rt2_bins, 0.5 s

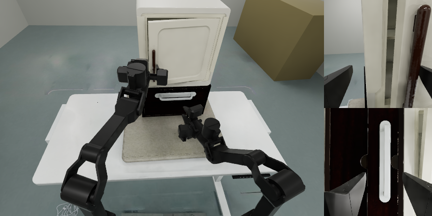R 451 -48 192, 90 44 -3, 3 1 100, 48. L 514 130 391, 100 -7 0, -7 -100 0, 86. Camera -101 74 778, 70 -2 -71, 0 -100 3

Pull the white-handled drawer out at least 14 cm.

0 142 129 130 128 128 128 106 143 132 128 128 127 137 0
